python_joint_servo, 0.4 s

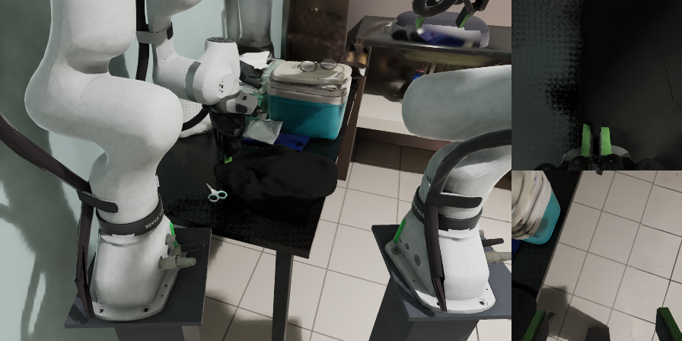R joints -4 -62 -7 -161 -3 125 -6, 345 -364 394, 44 0 -90, 0 -100 0, 91. L joints -21 12 -2 -156 4 169 34, 362 142 16, 1 0 -100, -86 -50 -1, 9. Camera -530 81 613, 81 -2 -58, -2 -100 0
right.servo_j([-0.073, -1.081, -0.122, -2.806, -0.047, 2.188, -0.100])
right.gripper.move(0.091)
left.servo_j([-0.374, 0.217, -0.036, -2.717, 0.067, 2.944, 0.600])
left.gripper.move(0.009)

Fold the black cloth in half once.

left.servo_j([-0.372, 0.223, -0.049, -2.725, 0.066, 2.949, 0.578])
left.gripper.move(0.000)
